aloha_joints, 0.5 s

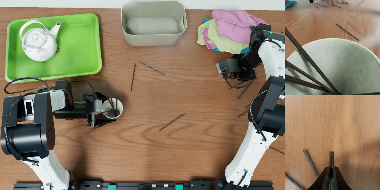R joints -14 133 107 -68 -5 -111, 421 -349 39, -3 10 -99, 99 10 -2, 3. L joints 6 114 48 -37 77 103, 274 118 64, 6 -97 -23, -100 -6 0, 66. Camera 44 39 904, 33 -3 -94, -1 -100 3
[0.098, 1.998, 0.839, -0.640, 1.335, 1.800, 0.73, -0.249, 2.315, 1.875, -1.187, -0.085, -1.939, 0.03]

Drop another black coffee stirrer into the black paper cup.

[0.098, 1.998, 0.839, -0.640, 1.335, 1.800, 0.72, -0.162, 1.977, 1.666, -1.143, -0.333, -1.631, 0.00]
